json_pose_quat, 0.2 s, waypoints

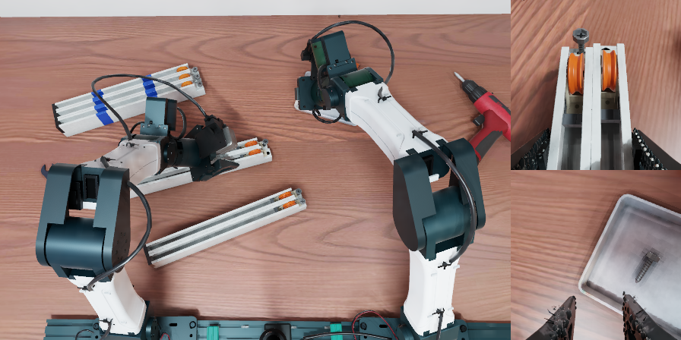R 497 -76 76, 46 22 -86, 15 -97 -17, 30. L 367 99 44, 20 -74 -64, -96 -26 0, 42. Camera 21 10 900, 34 4 -94, 1 -100 -4
{"right": {"position": [0.497, -0.076, 0.076], "rotation": [0.103, -0.962, -0.052, -0.247], "gripper": 0.030}, "left": {"position": [0.367, 0.099, 0.044], "rotation": [0.260, 0.719, -0.549, 0.337], "gripper": 0.042}}

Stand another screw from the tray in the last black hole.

{"right": {"position": [0.519, -0.090, 0.086], "rotation": [0.044, -0.966, 0.064, -0.247]}, "left": {"gripper": 0.000}}
